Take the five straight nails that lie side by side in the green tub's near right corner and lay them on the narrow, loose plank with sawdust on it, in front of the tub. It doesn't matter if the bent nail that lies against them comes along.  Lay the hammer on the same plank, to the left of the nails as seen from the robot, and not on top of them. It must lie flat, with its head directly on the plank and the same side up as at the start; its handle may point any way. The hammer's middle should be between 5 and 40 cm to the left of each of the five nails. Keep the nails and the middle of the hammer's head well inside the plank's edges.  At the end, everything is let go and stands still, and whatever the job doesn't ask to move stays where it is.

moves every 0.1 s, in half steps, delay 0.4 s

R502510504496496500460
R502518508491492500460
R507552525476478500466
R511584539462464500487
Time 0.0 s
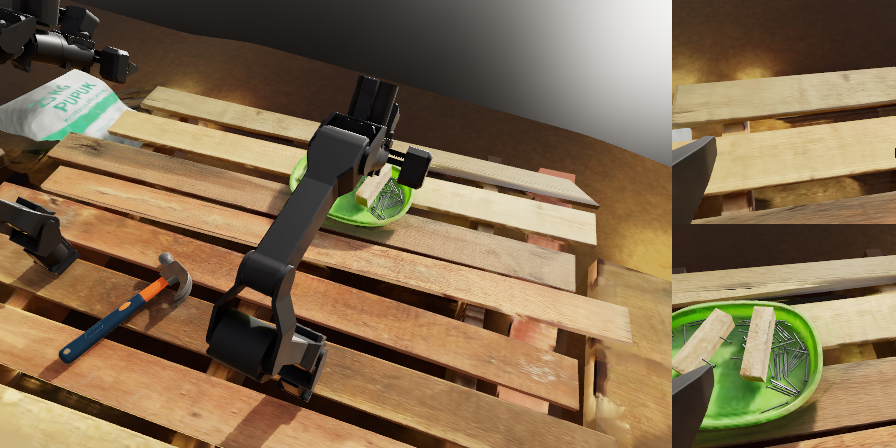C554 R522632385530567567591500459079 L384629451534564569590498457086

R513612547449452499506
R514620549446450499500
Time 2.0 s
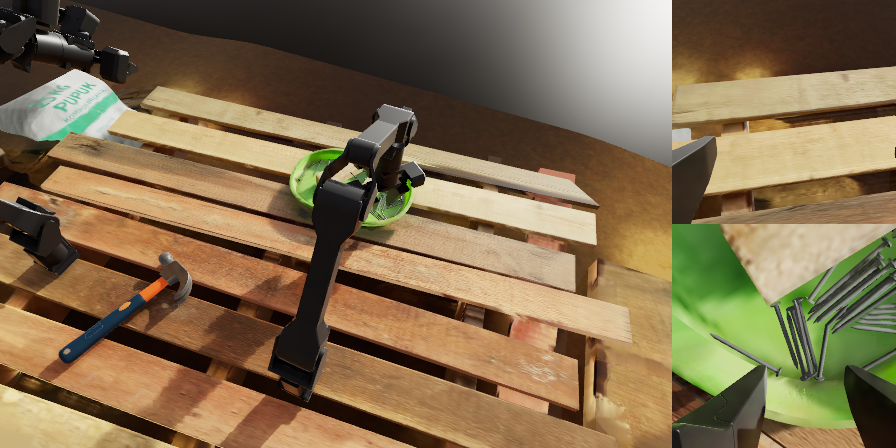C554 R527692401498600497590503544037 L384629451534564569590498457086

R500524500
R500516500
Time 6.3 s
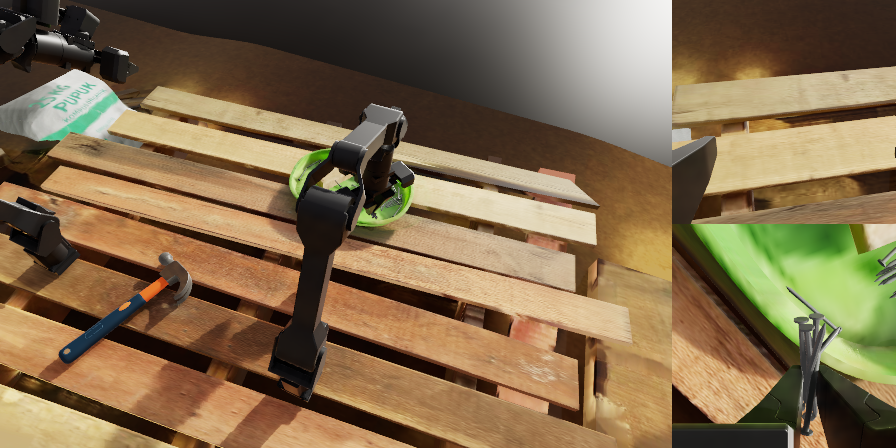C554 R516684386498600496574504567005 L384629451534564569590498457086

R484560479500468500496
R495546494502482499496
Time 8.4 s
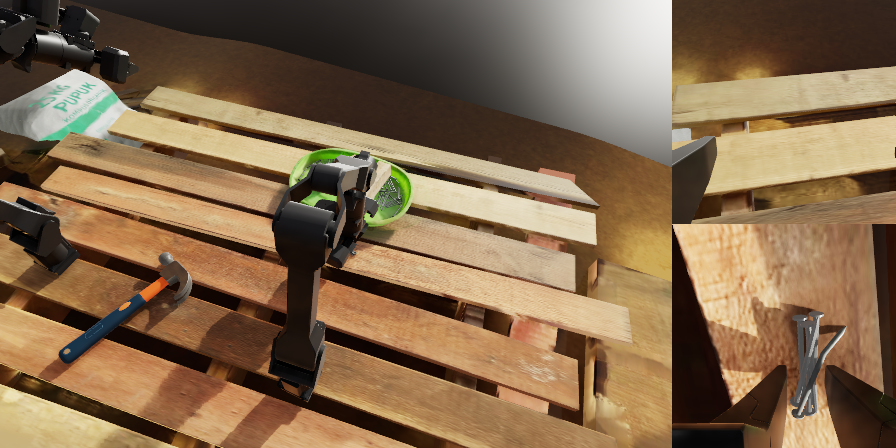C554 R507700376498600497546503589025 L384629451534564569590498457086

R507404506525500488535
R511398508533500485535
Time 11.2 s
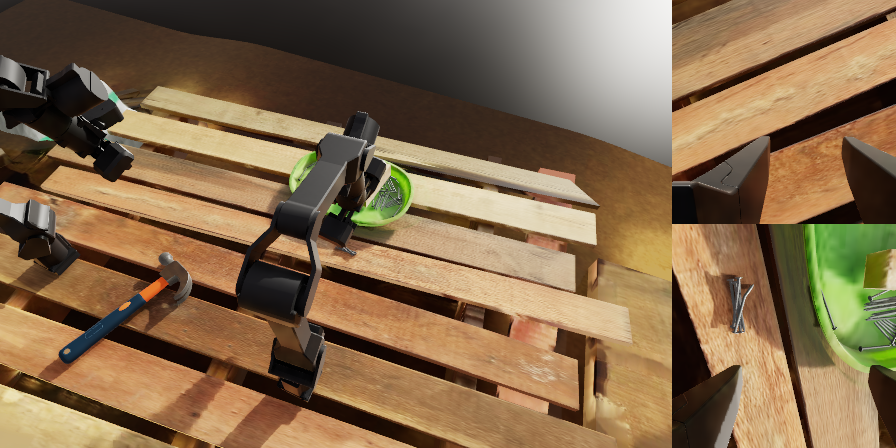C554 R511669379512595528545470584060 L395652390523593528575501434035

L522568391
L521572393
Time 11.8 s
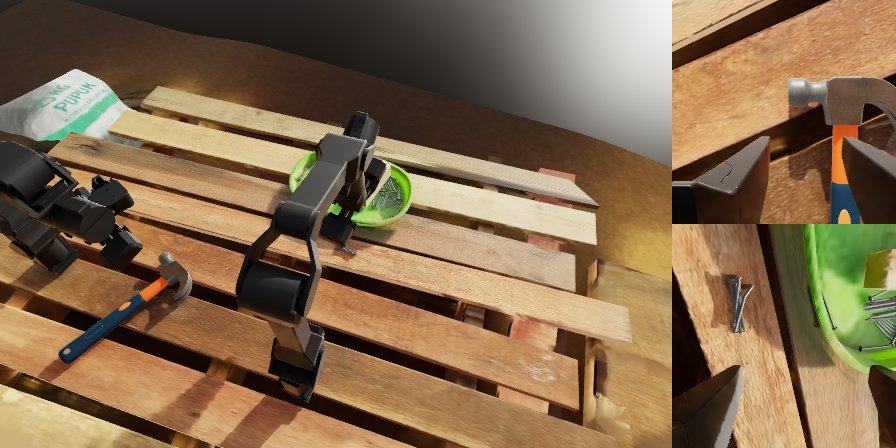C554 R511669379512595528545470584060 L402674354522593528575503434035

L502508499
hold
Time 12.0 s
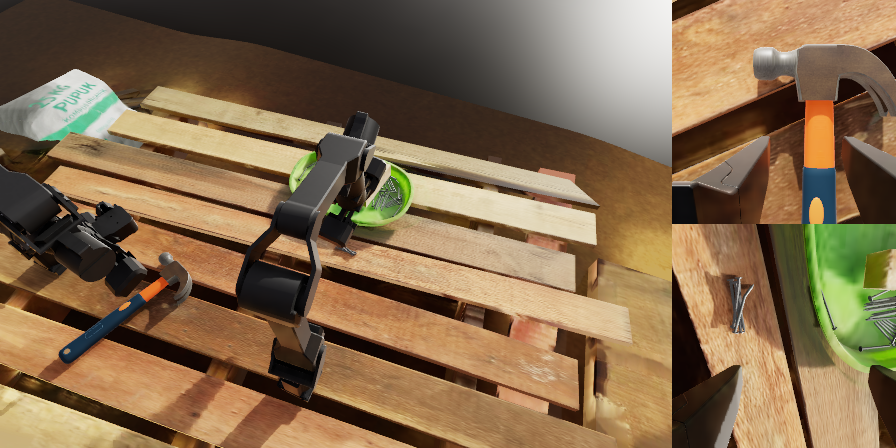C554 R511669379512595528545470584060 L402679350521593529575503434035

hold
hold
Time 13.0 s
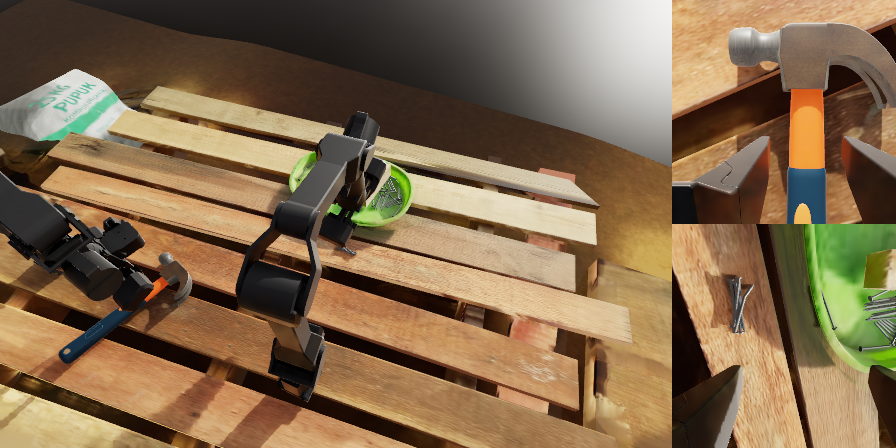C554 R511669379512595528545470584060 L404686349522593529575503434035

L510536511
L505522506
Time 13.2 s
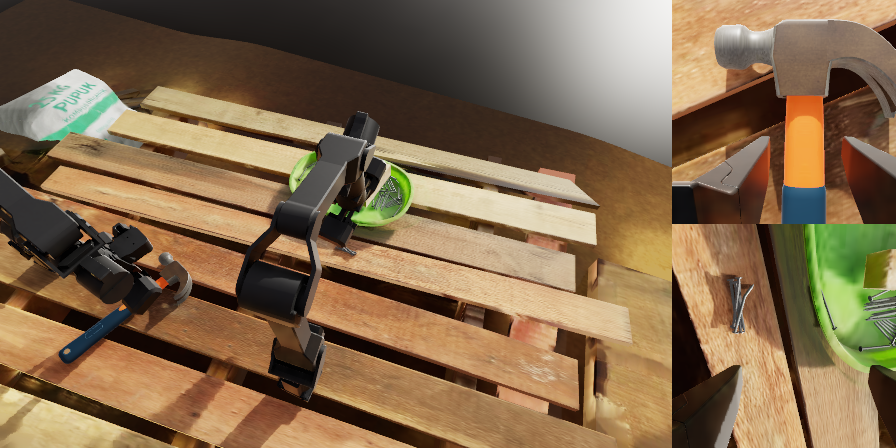C554 R511669379512595528545470584060 L406692350522593529575503434035

L502510504
L500504500500502500465
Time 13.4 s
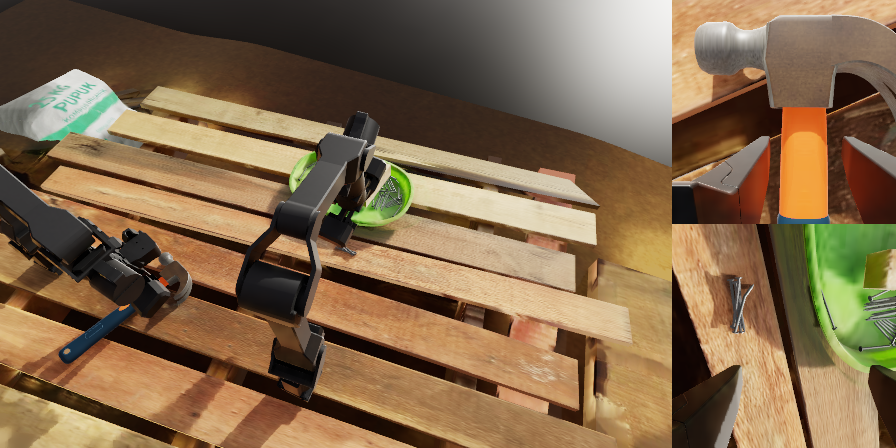C554 R511669379512595528545470584060 L407696351522593529575503434035

L500502500500502500465
L500500500500502500478
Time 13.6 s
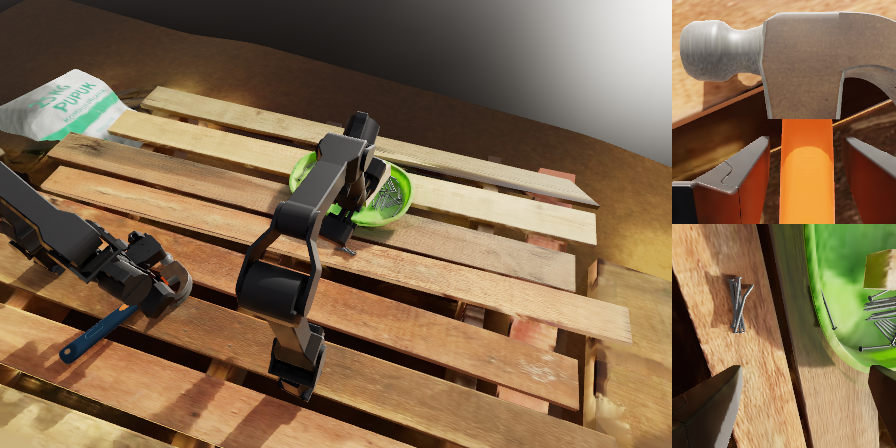C554 R511669379512595528545470584060 L408699352522593528575503434035

L500500500500500500480
L498502501500500500480
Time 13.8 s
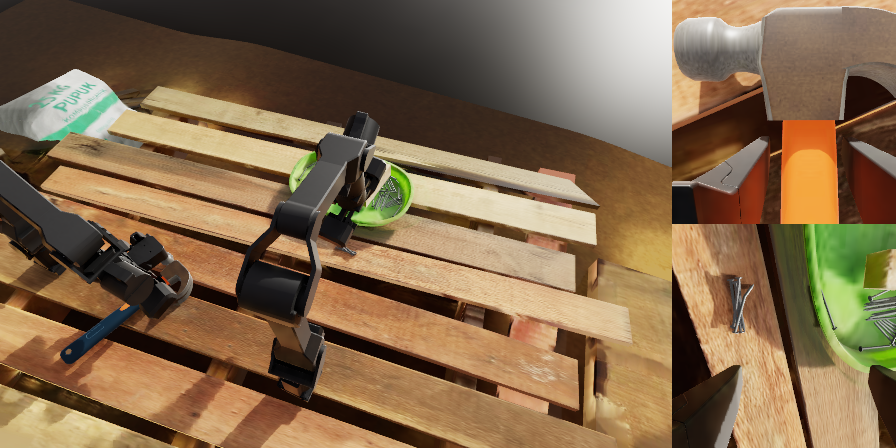C554 R511669379512595528545470584060 L408699352522593528575503433022

L500500500500500500480
L500494500
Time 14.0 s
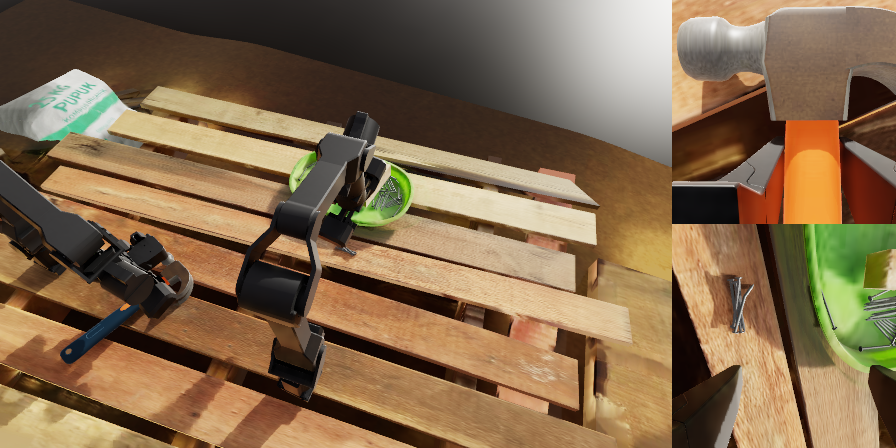C554 R511669379512595528545470584060 L408699352522593528574503433021

L500486500
L512464516500494500490
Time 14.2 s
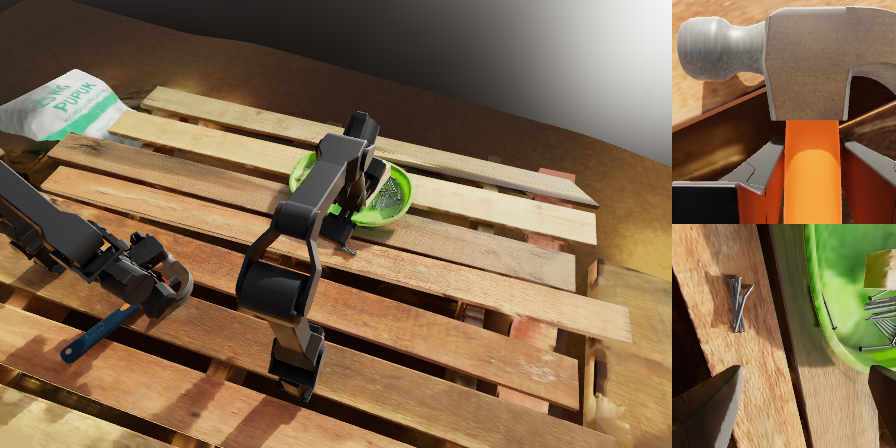C554 R511669379512595528545470584060 L408699352522593528574503433021

L521442532500490500490
L544444566499476498490
L557460590499466498490
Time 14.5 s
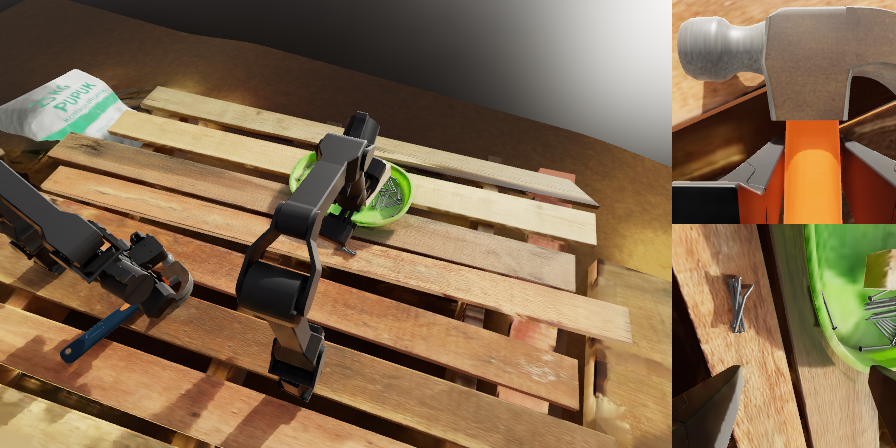C554 R511669379512595528545470584060 L407698353520594528574504433021

L568478607501458497490
L568490607501460497490
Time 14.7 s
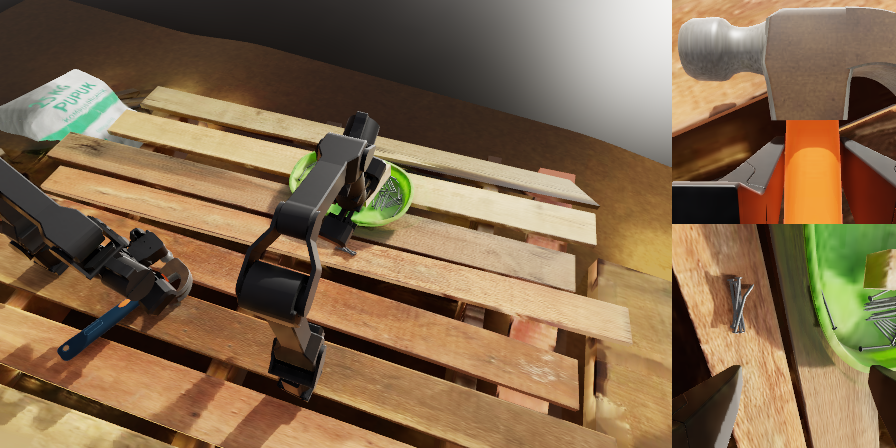C554 R511669379512595528545470584060 L409694355519594529577504436021

L565502602501462497490
L563508597501464497490
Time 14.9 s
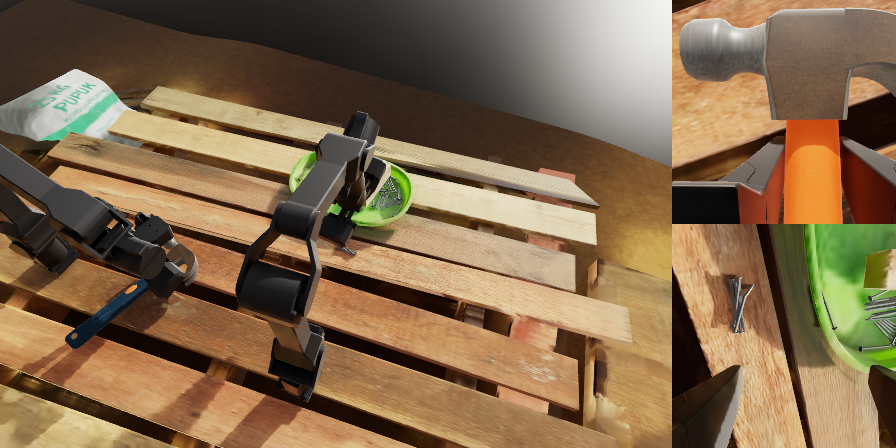C554 R511669379512595528545470584060 L414690364516594530584504445021

L546528571499480498490
L535540552499492498490
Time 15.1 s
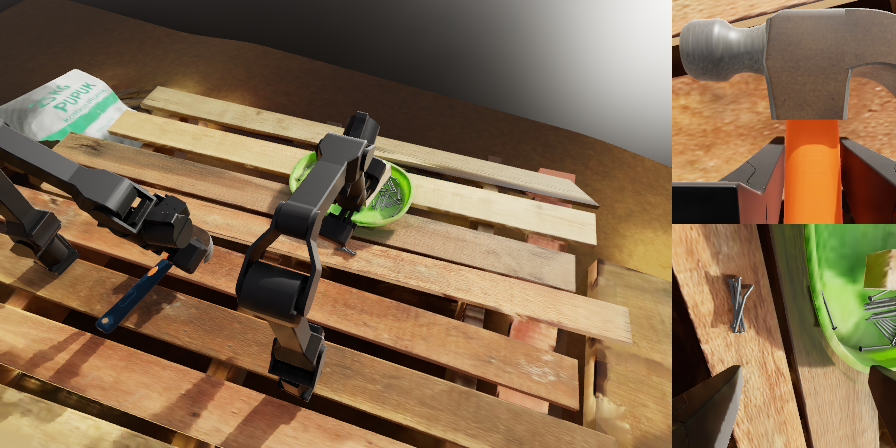C554 R511669379512595528545470584060 L422690377510594533592504461021

L516540526
L509532509
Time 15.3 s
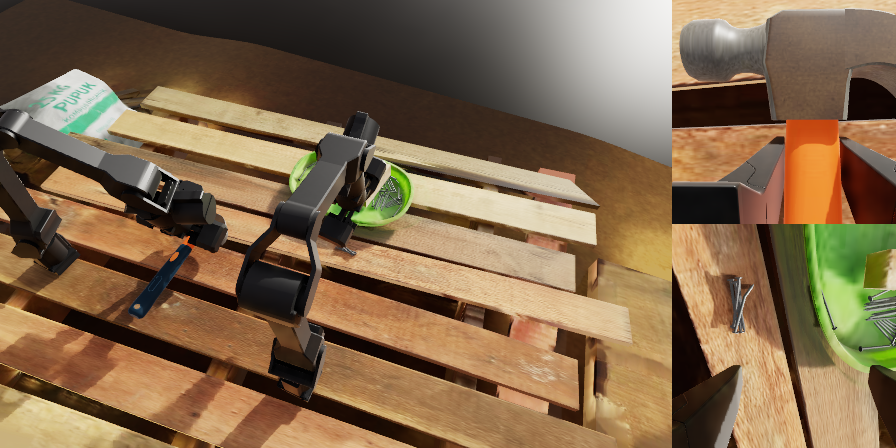C554 R511669379512595528545470584060 L428692386506594534596504471021

L504516500
L503506501
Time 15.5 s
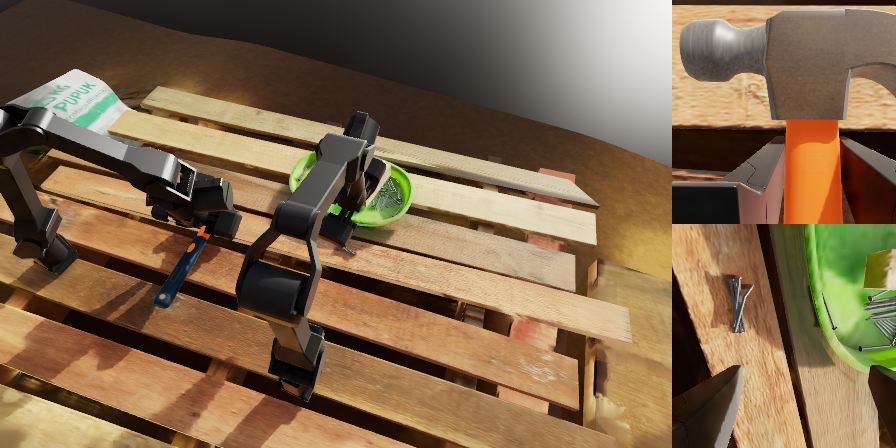C554 R511669379512595528545470584060 L430697390505594534596504472021

hold
hold
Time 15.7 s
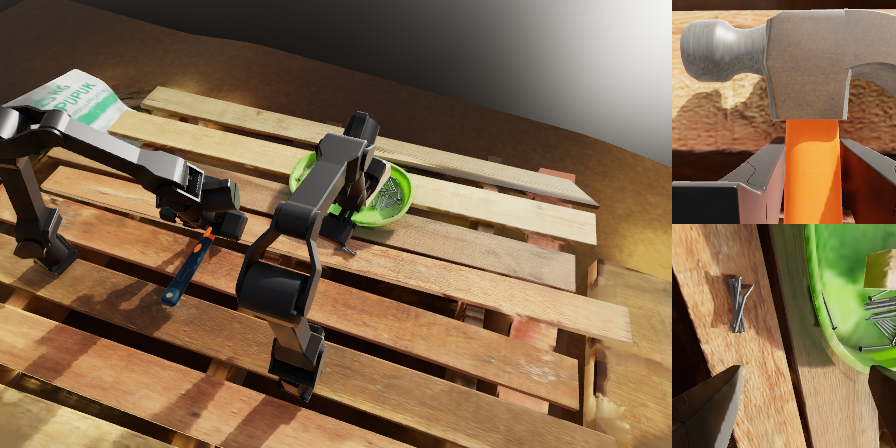C554 R511669379512595528545470584060 L430699391506594534596504472020

hold
hold
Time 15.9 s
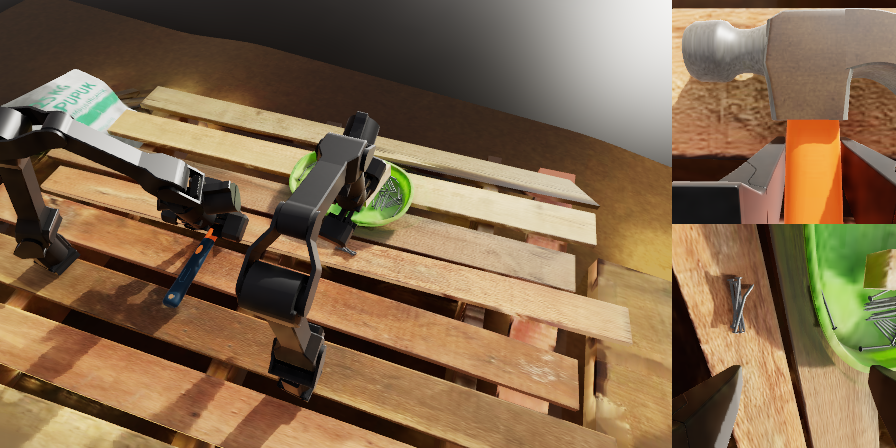C554 R511669379512595528545470584060 L431699391506594534596503472020

L500500500500500500515
L502500499500502500515
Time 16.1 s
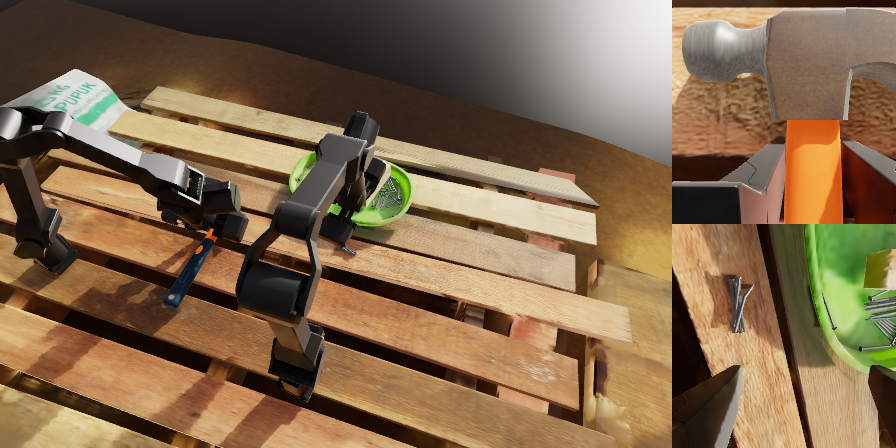C554 R511669379512595528545470584060 L431699391507594534596503472020

L503500501502500499514
hold
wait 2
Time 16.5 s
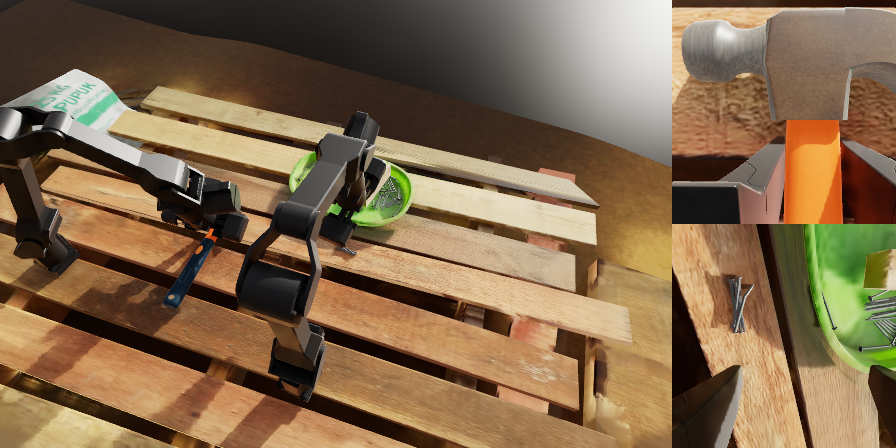C554 R511669379512595528545470584060 L431700391507594534596503472037

hold
L500488496
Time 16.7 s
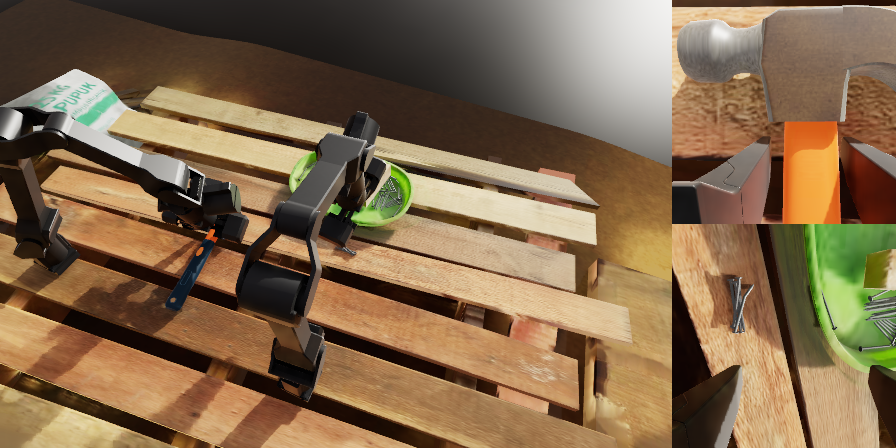C554 R511669379512595528545470584060 L431700391507594534596503472033

L498480490
L496434486
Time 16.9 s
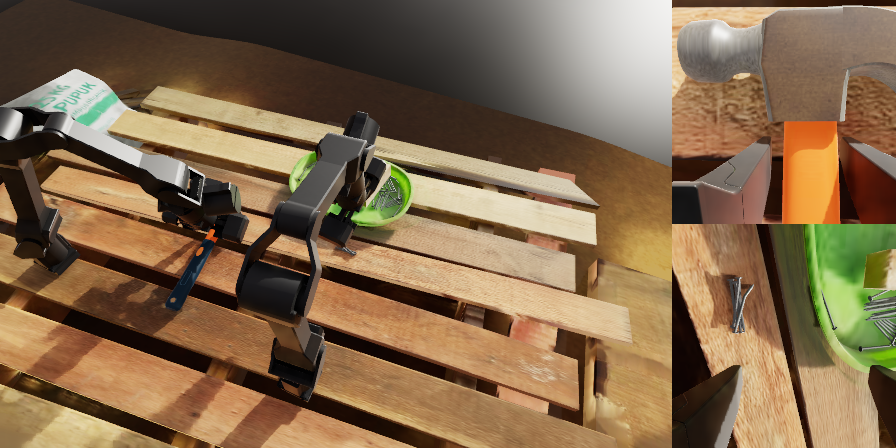C554 R511669379512595528545470584060 L431700391507594534596503472033

L494396483
L498374490500500500527
L499376498500500500527
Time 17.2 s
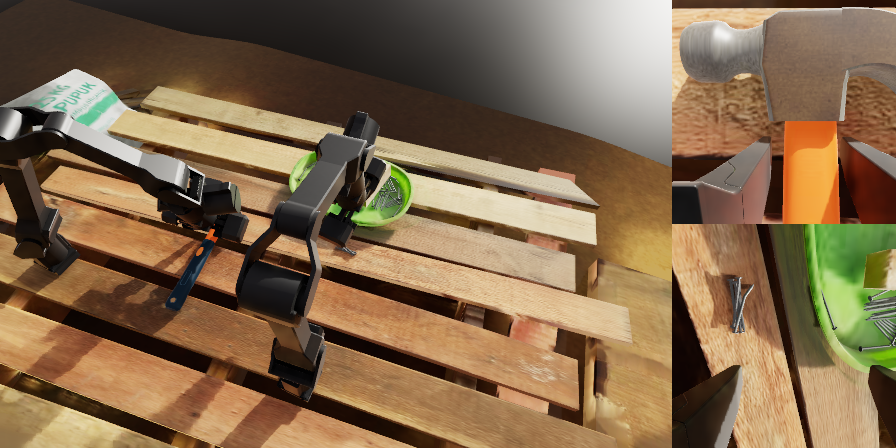C554 R511669379512595528545470584060 L431698390507594535596504472033

L504414503499500498514
L499454503
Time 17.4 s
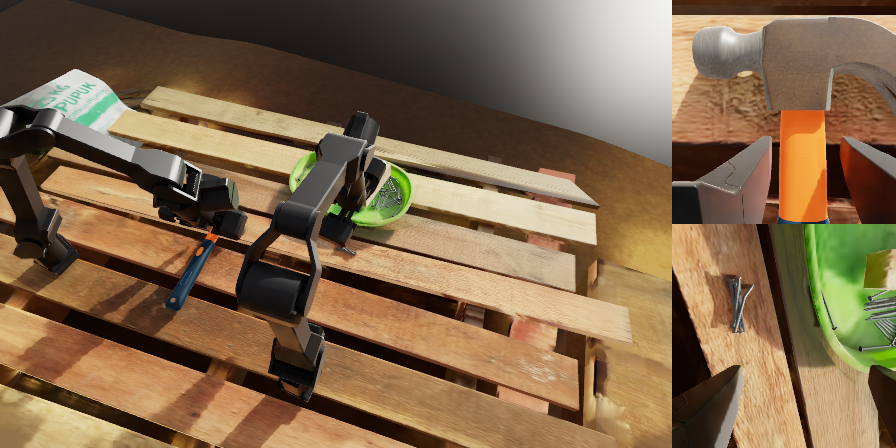C554 R511669379512595528545470584060 L431685388507594535596503472039

L499486503
L501494502
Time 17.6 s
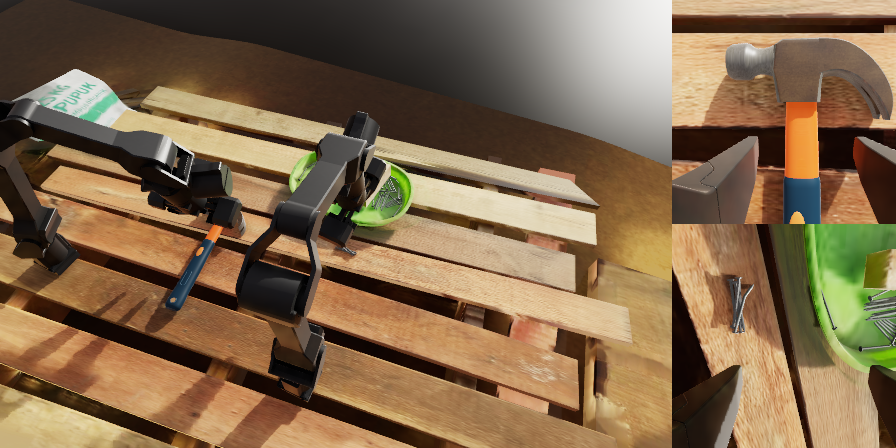C554 R511669379512595528545470584060 L431673388507594535596503473062

hold
hold
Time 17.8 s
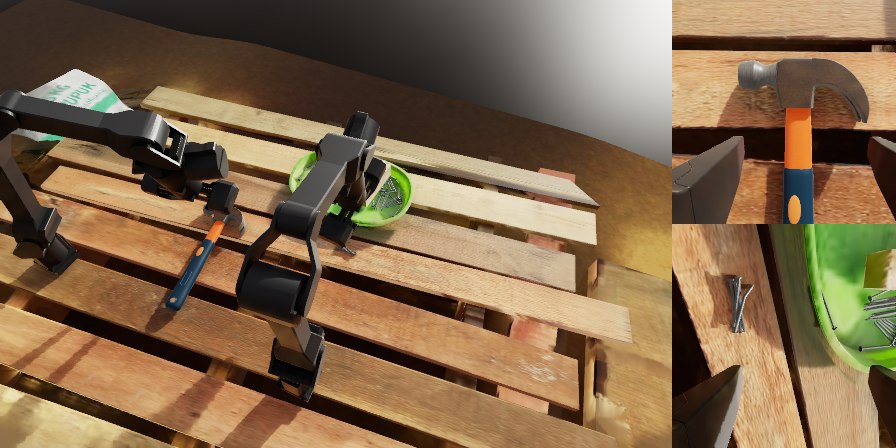C554 R511669379512595528545470584060 L431670388507594534596503473060

hold
hold
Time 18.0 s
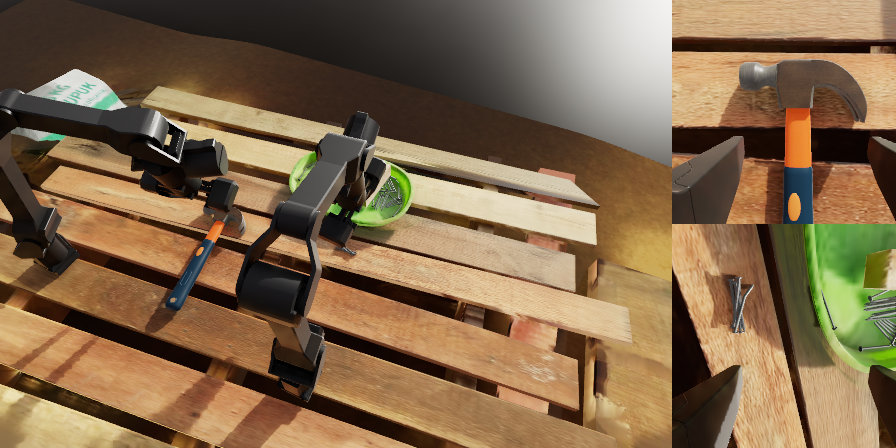C554 R511669379512595528545470584060 L431669389507594534596503473060

hold
hold
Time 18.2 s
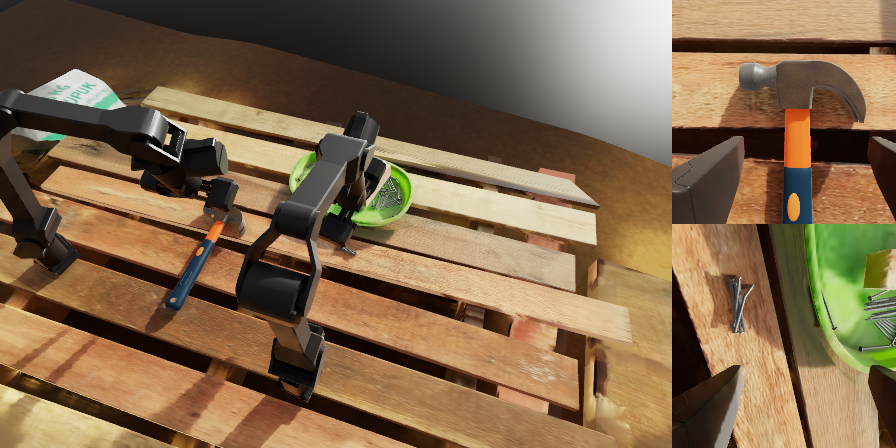C554 R511669379512595528545470584060 L431669389507594534596503473060

hold
hold
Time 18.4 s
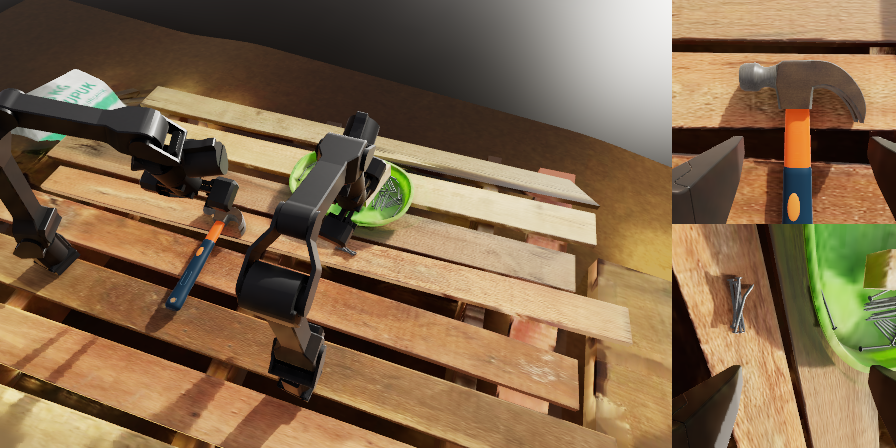C554 R511669379512595528545470584060 L431669389507594534596503473060

hold
hold
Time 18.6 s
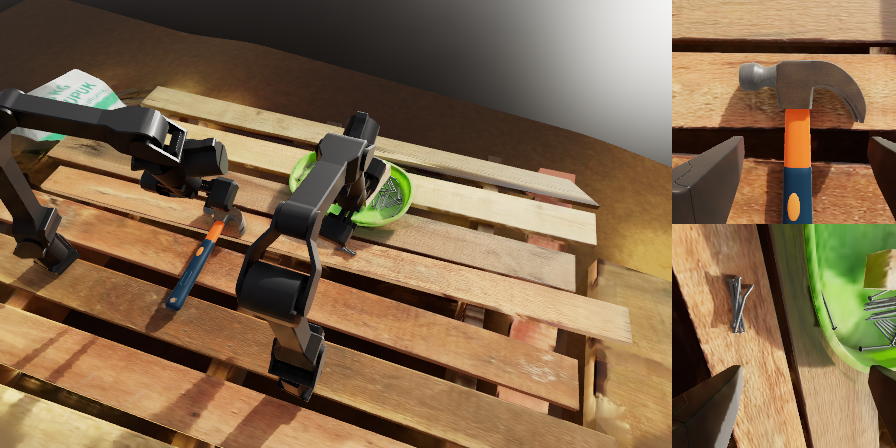C554 R511669379512595528545470584060 L431669389507594534596503473060

hold
hold
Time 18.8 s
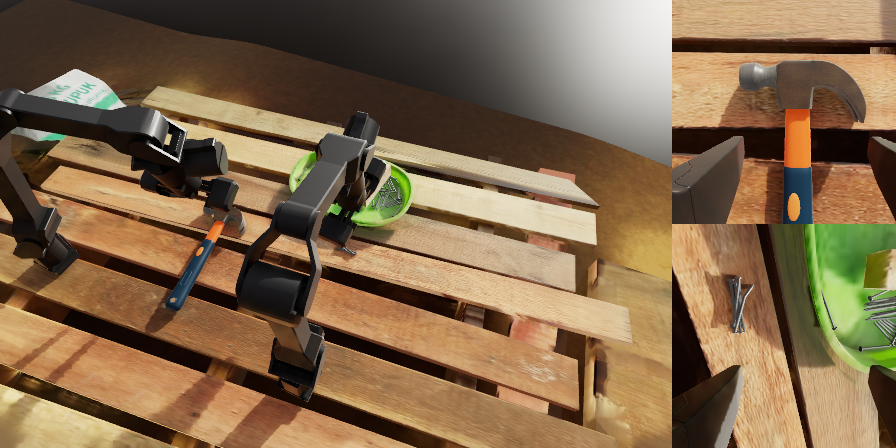C554 R511669379512595528545470584060 L431669389507594534596503473060

hold
hold
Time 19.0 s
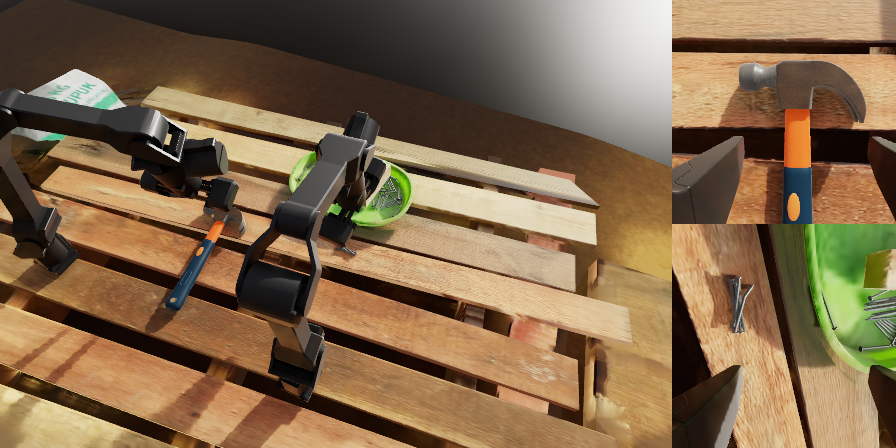C554 R511669379512595528545470584060 L431669389507594534596503473060

done
